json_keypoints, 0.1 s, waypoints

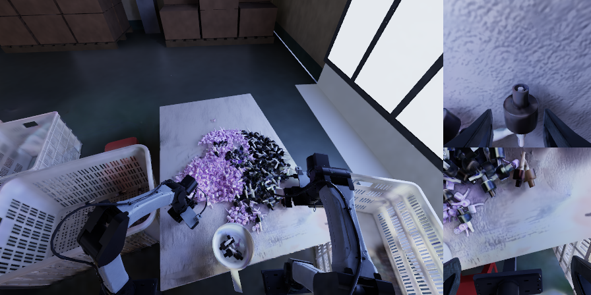R 218 -357 212, 16 -1 -99, -9 -100 0, 98. L 271 114 31, 0 0 -100, -73 69 0, 46. Camera -53 -54 856, 67 -3 -75, -6 -100 -2
{"right": {"points": [198.6, -355.0, 330.9, 223.1, -297.9, 212.6, 212.9, -415.2, 212.4]}, "left": {"points": [270.7, 113.7, 150.8, 247.1, 137.0, 30.8, 295.4, 91.5, 30.8]}}

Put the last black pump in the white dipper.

{"right": {"points": [198.1, -354.5, 330.7, 222.6, -298.0, 212.0, 212.0, -415.7, 212.6]}, "left": {"points": [271.6, 112.6, 141.7, 246.0, 137.6, 22.5, 294.8, 92.1, 21.1]}}
